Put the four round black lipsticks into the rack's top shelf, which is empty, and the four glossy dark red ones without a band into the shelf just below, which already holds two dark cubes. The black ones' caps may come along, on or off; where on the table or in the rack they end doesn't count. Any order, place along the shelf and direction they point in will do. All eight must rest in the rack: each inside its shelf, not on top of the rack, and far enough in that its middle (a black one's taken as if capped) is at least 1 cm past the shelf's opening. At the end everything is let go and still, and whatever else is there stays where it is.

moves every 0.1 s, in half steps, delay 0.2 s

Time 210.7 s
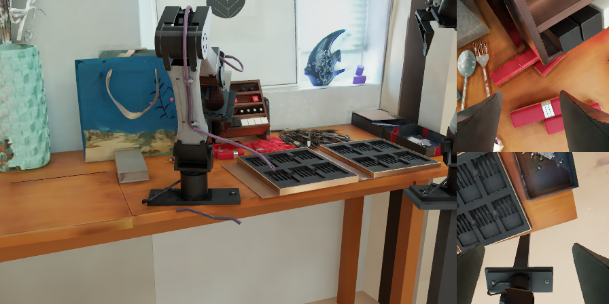C518 R645536580498587549600501503087 L491592585509562578598506483060

L504534490506538508500
L510522502504528504500
L513504515508518502500
L509498524508512502500
L507494522508508502500
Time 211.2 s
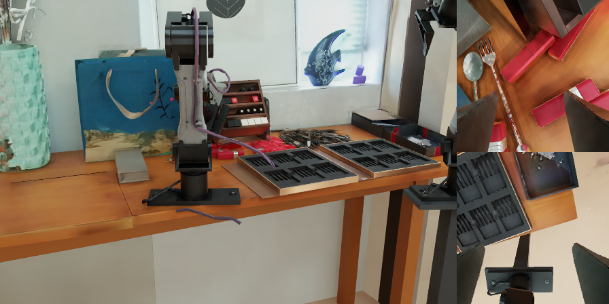C518 R645536580498587549600501503087 L486599584521558579593513465064

L505486524508506500500
L503478528510506500500
L503480528510506500500
L503482530512506499500
L503486526510504500500
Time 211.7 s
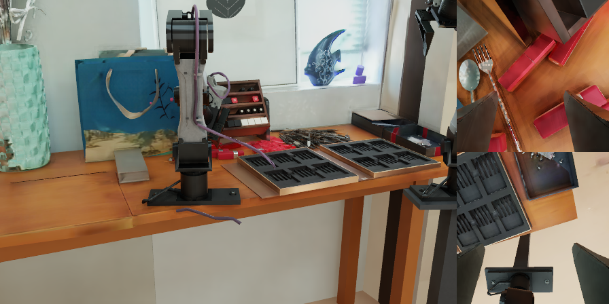C518 R645536580498587549600501503087 L486601587523558578592514463064

L505484522508504500500
L505480518508504500500
L505476518510504500500
L505476516510504500500
L505476516510504500500
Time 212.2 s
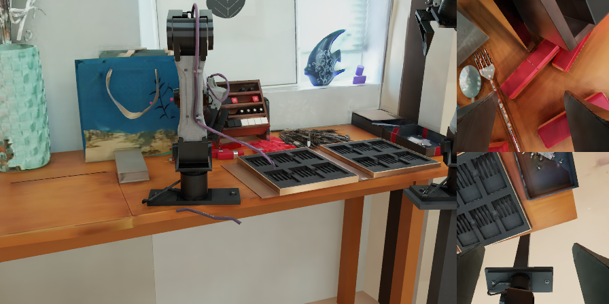C518 R645536580498587549600501503087 L486602588523558578592514463064

L505478516510504500500
L505478516510504500500
L505478514508504500500
L505478512508504500500
L505478514508504500500
L505478514508504500500
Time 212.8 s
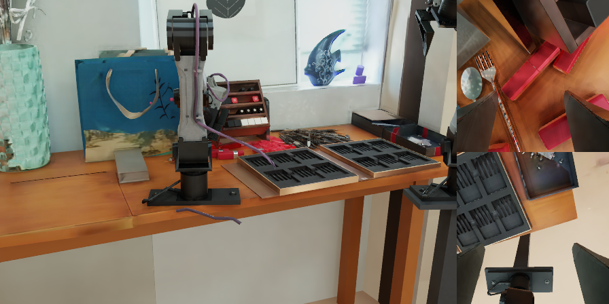C518 R645536580498587549600501503087 L486602589523557579592514463064

L505478514508504500500
L505478512508504500500
L505478512508504500500
L504482510506502500500
L504482510506502500500
L504482510506502500500
L504484510506502500500
L504484508506502500500
L504484508506502500500
L504486508506502500500
L504484508506502500500
L504486508506502500500
L504484508506502500500
L504486508506502500500
L502490510504502500495
L502496510502502500495
L501502512500502500495
L501498512
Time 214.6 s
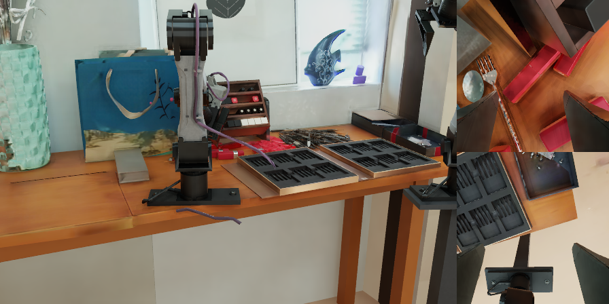C518 R645536580498587549600501503087 L486602589524557579591514462060

L499498514502500500500
L499496518502500500500
L499494516
L497496518502500500500
L497498518500500498500
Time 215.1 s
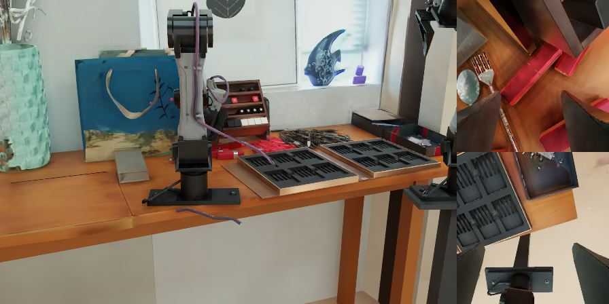C518 R645536580498587549600501503087 L486604590524560577591513462058

L497496516
L499496514
L501500514500500498500
L501500512
L501490512504500500500
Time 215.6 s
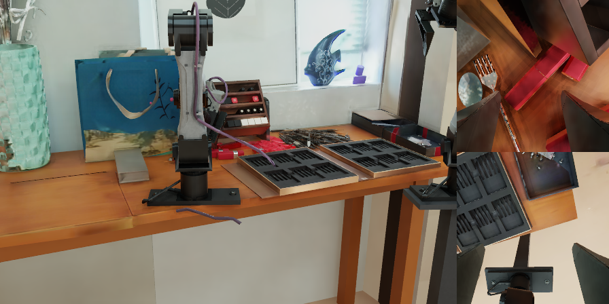C518 R645536580498587549600501503087 L485606592523562575592512462058

L500482510506500500500
L500482510506500500500
L500482510506500500500
L500484510506500500500
L500484510506500500500
L500484508
L500486508
L500486508
L500486508
L500486508
L500486508
L500486506
L502488506
L502490504
L502490504
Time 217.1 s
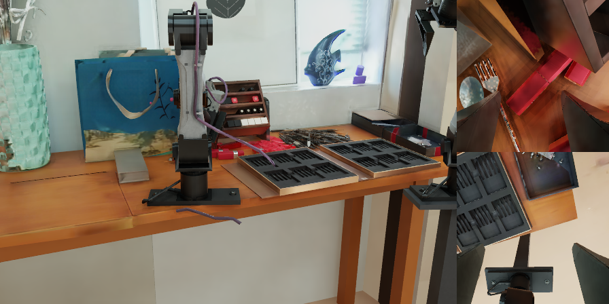C518 R645536580498587549600501503087 L485606593523561576592512462058

L502492504
L502492504
L502492502
L502492502
L502492502
L502492502
L502492502
L502494502
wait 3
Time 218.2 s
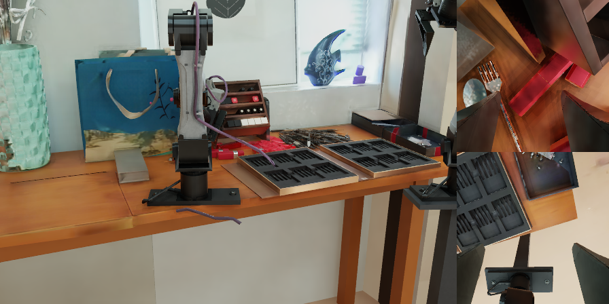C518 R645536580498587549600501503087 L485605593523560577592513462058

L502502500
L500506500498500500500
L500510496
L502514494
L508514494494502500500
L514516493494504498500
L516516493494506500500
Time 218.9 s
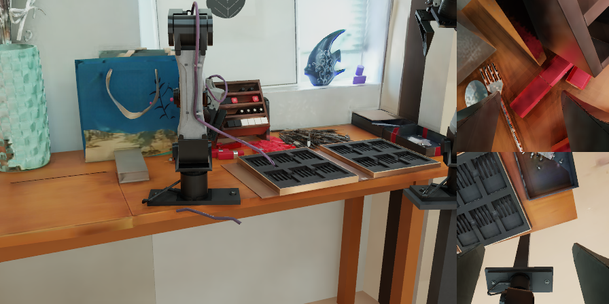C518 R645536580498587549600501503087 L485604594523559577592513463058

L518516493494506500500
L520516493494506500495
L518516493494506500495
L518516493494506500495
L518516493494506500500
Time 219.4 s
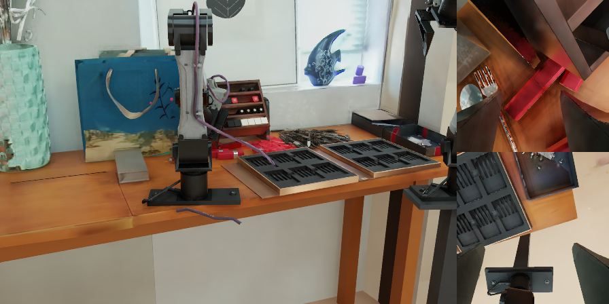C518 R645536580498587549600501503087 L487604594525559577591513460054

L520516493494506500495
L520516491494506500495
L508516494494504500495
L498516494494500500495
L496516494494500500495
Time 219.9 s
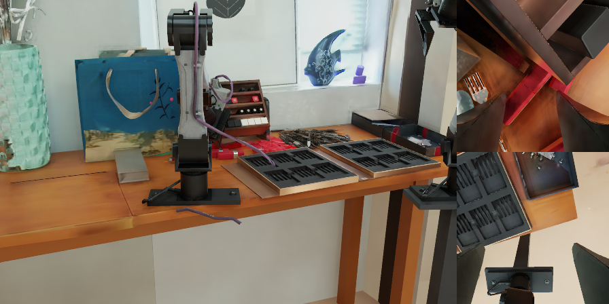C518 R645536580498587549600501503087 L489604594527559576590513458048

L498516494494500498495
L502516492494500500495
L502516492494500500495
L502516492494500500495
L500518492494500500495
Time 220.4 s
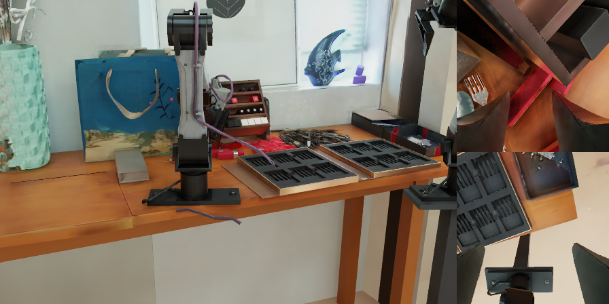C518 R645536580498587549600501503087 L489604594527559576590513458039

L500518492494500500500
L500518492494500500500
L500518492494500500500
L500518492494500500500
L500518492494500500500
L500516492494500500500
L500500500500500500500
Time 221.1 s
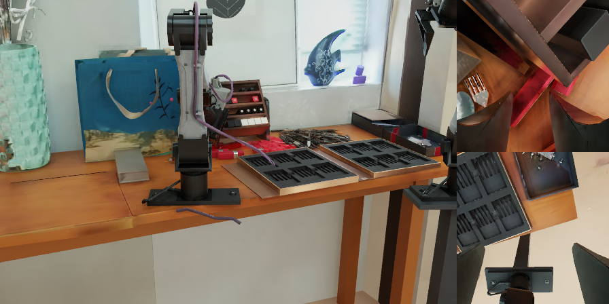C518 R645536580498587549600501503087 L489604594527559576590513458035

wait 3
L500496500
L500488502504500500500
L500482504
L500478504508500500500
L500472506510500500500
L500466506510500500500
L500468506510500500500
L500472504508500500500
L496480498504496500500
L494480494500494500500
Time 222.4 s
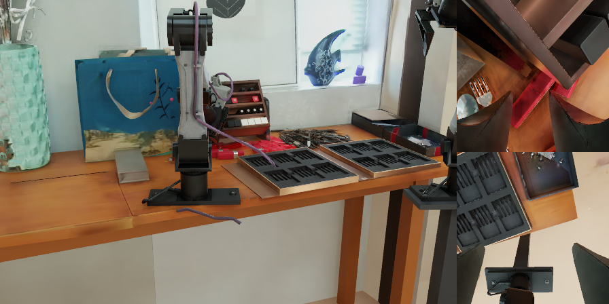C518 R645536580498587549600501503087 L489602595527557577590514458035

L490482490498490498500
L486480493498488498500
L486480495502490500500
L486482495504490500500
L484488493504492500500
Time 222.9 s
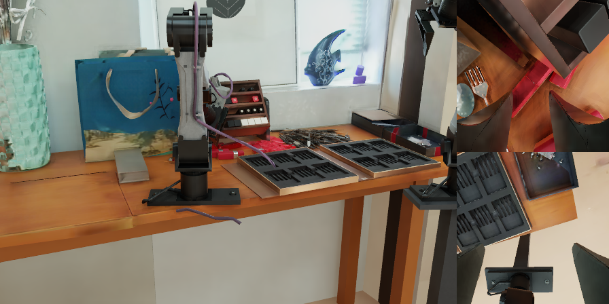C518 R645536580498587549600501503087 L489603592525561575591512460035

L483494487500492500500
L485502483498492500500
L487506479498492500500
L487508475496492500500
L485508475496492500500
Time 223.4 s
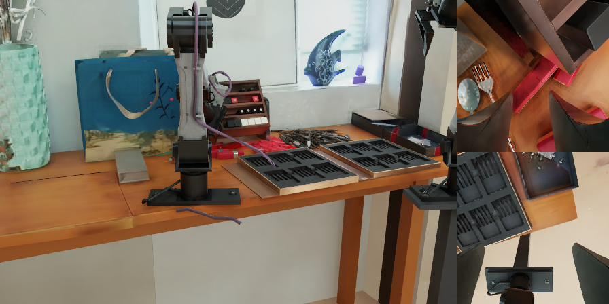C518 R645536580498587549600501503087 L488602591524561576592511462035

L485506477498494500500
L483506479498492500521
L481504479498492500521
L481502481500492500513
L487498489502494502500
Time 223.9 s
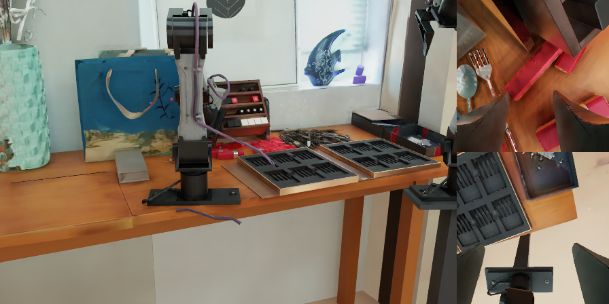C518 R645536580498587549600501503087 L486604589522562575593511464055

L494496496504498502500
L496492504
L496490510506502502500
L497490514508504502500
L499488518508504502500
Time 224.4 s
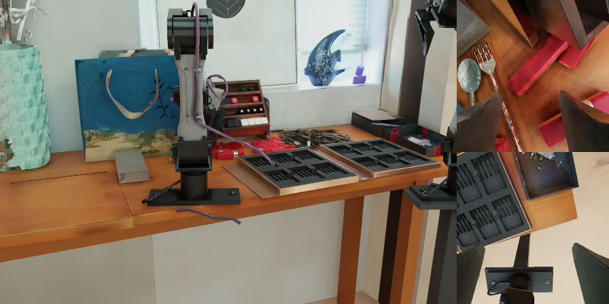C518 R645536580498587549600501503087 L485604588521562576593511465055

L501486520508506502500
L501482522508506502500
L501486522508506502500
L499490522508504502500
L499498518504504500500
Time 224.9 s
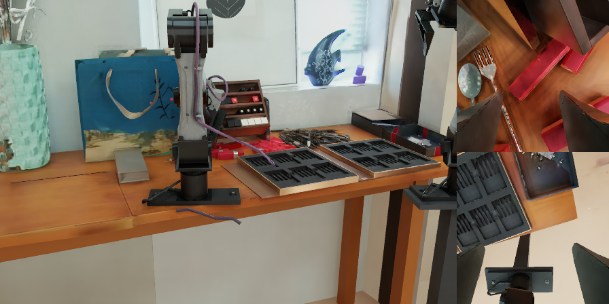C518 R645536580498587549600501503087 L485604590522561576593512464055

L499496516
L499496516
L499498514
L499502514502504502500
L498500508
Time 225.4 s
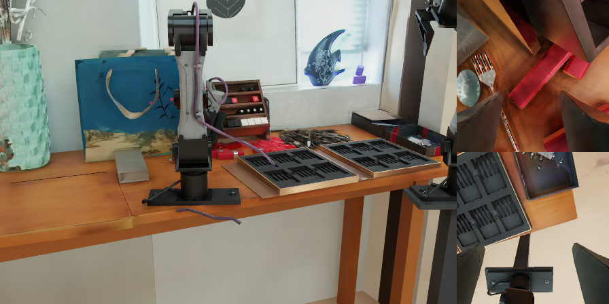C518 R645536580498587549600501503087 L485606592523561576592511463055

L498498506
L498496504
L498496504
L498496504
L498496504
L498496504
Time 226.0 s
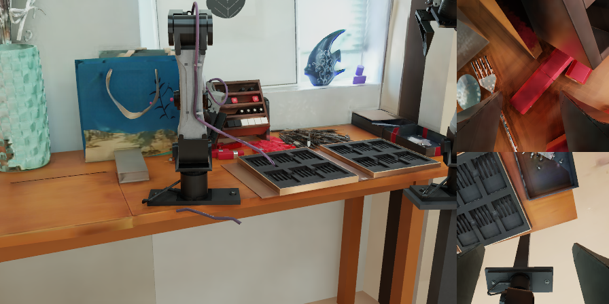C518 R645536580498587549600501503087 L485607592523561576592512462055

L498496502
L498496502
L500496502
L500496502
L500496502
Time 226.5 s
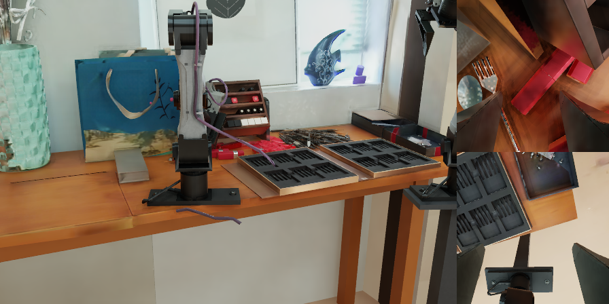C518 R645536580498587549600501503087 L485607593523561576592513462055

L500496502
L500496502
L500496502
L500496502
L500496502
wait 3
L506498500
L512498501502502498500
L516498501502504500500
L516498501
L518498501502504500500
L520498501502506500495
L520498501502506500495
L522498501502506500495
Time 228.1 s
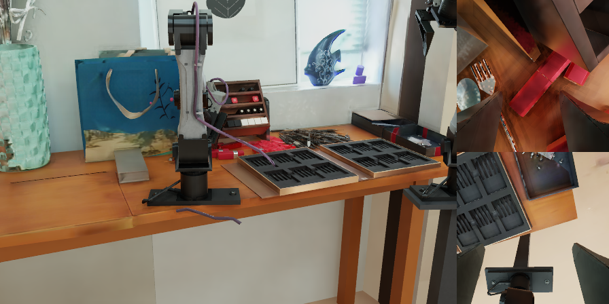C518 R645536580498587549600501503087 L486607593524561575591512460054

L524498501502506500495
L524498501502506500495
L522498501502506500495
L512498501500502500495
L502498502500500500495
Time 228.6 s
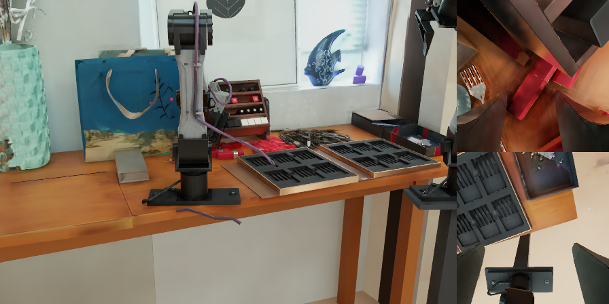C518 R645536580498587549600501503087 L489607592527561574590512457045

L500498502502498500495
L502500500500500500495
L502500500500500500495
L504500500500500500495
L504500500500500500495
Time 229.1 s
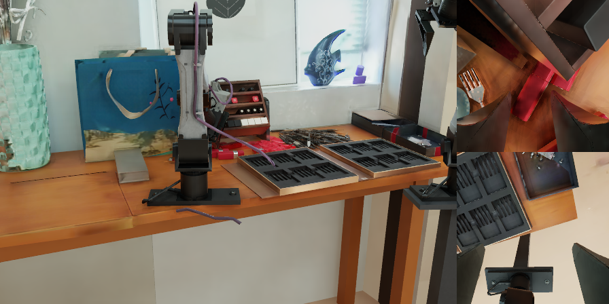C518 R645536580498587549600501503087 L489606593527561575590513457037

L504500500
hold
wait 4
L508500500500502500495
L514500499500504500495
L518500499500504500494
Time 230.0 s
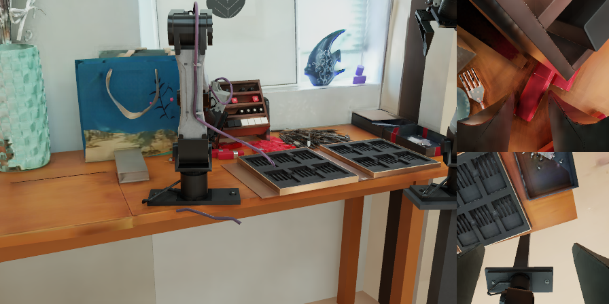C518 R645536580498587549600501503087 L489606593527561575590513457032

L518500497500504500494
L516500497500504500494
L504500500500500500494
L494500500500498500494
L492500500500498500494
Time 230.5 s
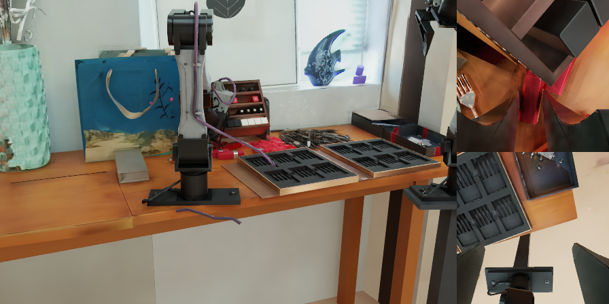C518 R645536580498587549600501503087 L492606593529561574588512455021

L494500500500498500494
L498500500500498500495
L498500500500498500495
L498494500502498500505
L496488502504498500500
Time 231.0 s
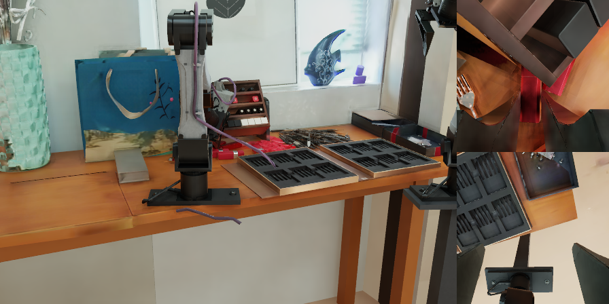C518 R645536580498587549600501503087 L492606593529561574588512455019

L496484504506498500500
L496478504508498500500
L496482500502498504500
L496490492496498506500
L496498490492496508500
L494492498498496508500
L494486498494498510500
L492482494489498513500
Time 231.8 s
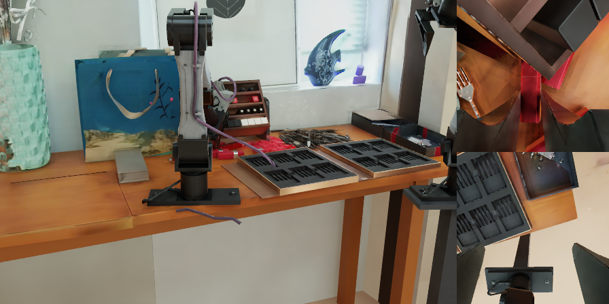C518 R645536580498587549600501503087 L492606591528564572589512455019

L490478496487500515500
L490474498489500517500
L488474501495500514500
L488472501499502514500
L488472499499502512500
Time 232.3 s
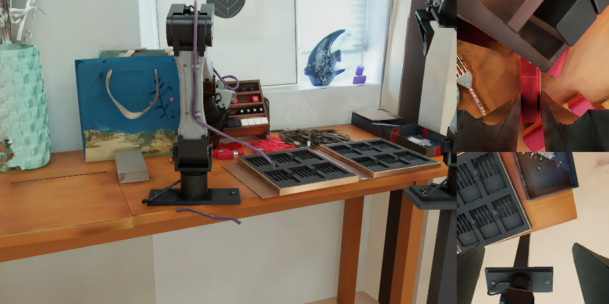C518 R645536580498587549600501503087 L491604588523575562589510455019

L490474500500502510500
L490474502502502508500
L488476499502500508500
L484476499502500508500
L480476499504498508500
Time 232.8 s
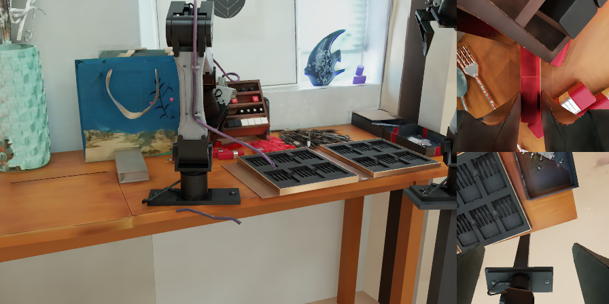C518 R645536580498587549600501503087 L489602586520579557588511454019

L480478499504498506500
L484480501504500506500
L486480501504500504500
L492478496504502502500
L494476494504504500500
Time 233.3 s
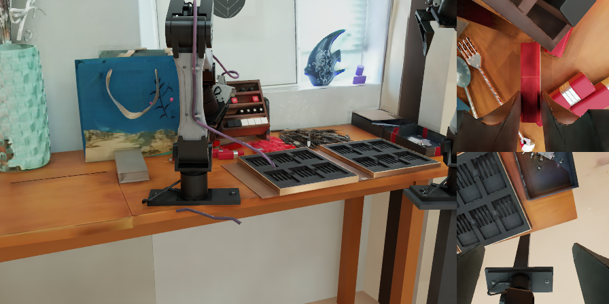C518 R645536580498587549600501503087 L488600585519581556588512454019

L496474496504504498500
L494476496506504498500
L494476496506504498500
L492476492506504500500
L494480492504504500500
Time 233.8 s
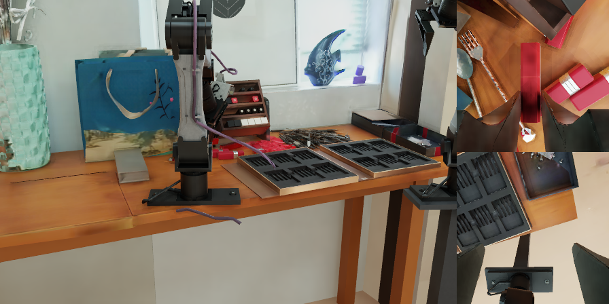C518 R645536580498587549600501503087 L487598583519581556588511454019

L496486502506504500500
L497492512506504500500
L499496516508504500500
L499496514506504500500
L498498510
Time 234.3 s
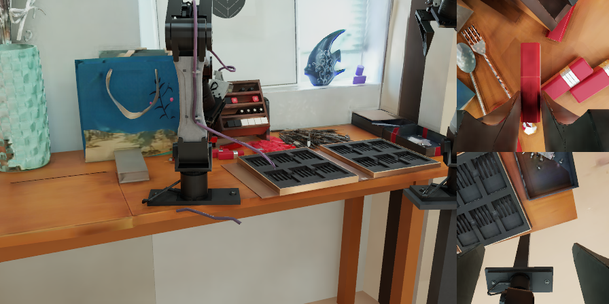C518 R645536580498587549600501503087 L486596583520580556588511453019

L498500506
L498500506
L498500506
L498500506
L498500506
L498498506
L498498506
L498498504
L498498504
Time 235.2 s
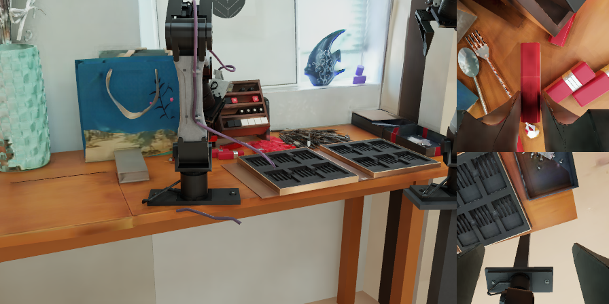C518 R645536580498587549600501503087 L486596583520580557587512453019

L498498504
L498500504
L500500504
hold
hold
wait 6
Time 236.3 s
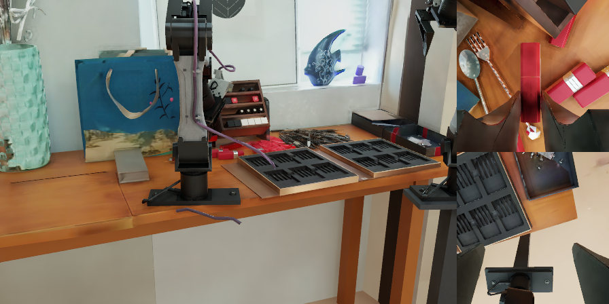C518 R645536580498587549600501503087 L486596584521579557587512452019

hold
L505500470496496500490
L511502439490492502490
L511502431488492503490
L522468449490478500490
L529434471494466498490
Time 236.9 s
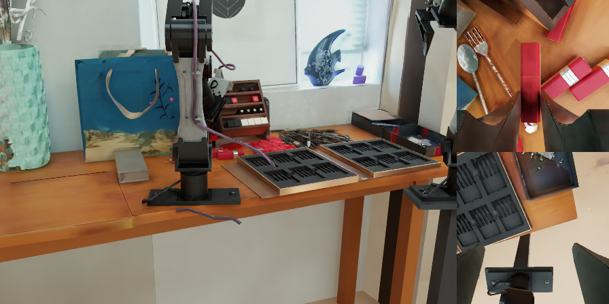C518 R645536580498587549600501503087 L487594579520580556587511452018

L529426489496462498490
L518430507500460498490
L512456497494460498490
L512470491490462500490
L522458495488454499490
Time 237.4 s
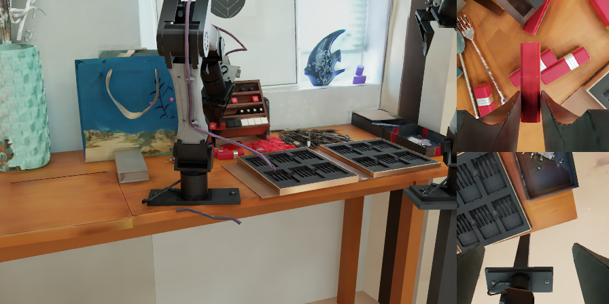C518 R645536580498587549600501503087 L494584576514583554594506465018

L530442501486448499490
L537436516490440496490
L541438528492436496490
L542452538492436496490
L544460548492436496490
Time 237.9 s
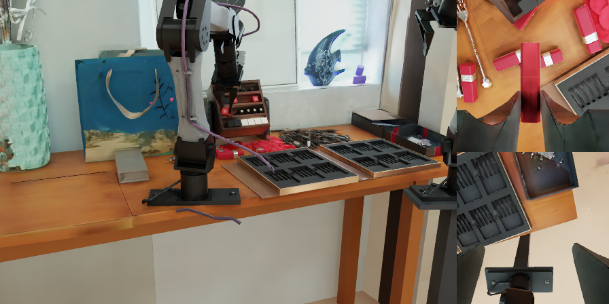C518 R645536580498587549600501503087 L503573577504589546599502489018

L530474537496450498490
L532480541496452500490
L534478542494454500490
L534482544496458500490
L536486546496458500490
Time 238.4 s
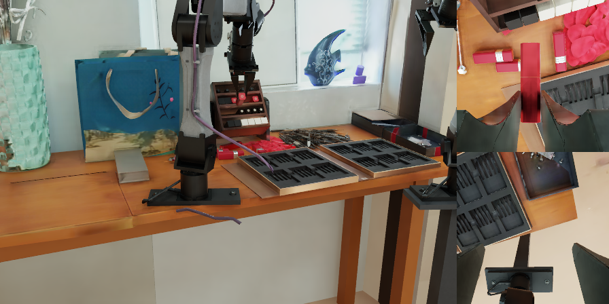C518 R645536580498587549600501503087 L512566587494592538598499517018

L536484542496458500490
L536486542498462502490
L520500539498470500490
L508506536500478498490
L499510530500484498490
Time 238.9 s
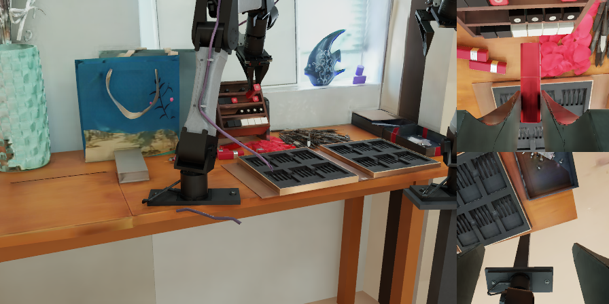C518 R645536580498587549600501503087 L520563597490594532593497538018

L497510520496488498490
L493510516498492500490
L495510512
L497508512502498502490
L497506516
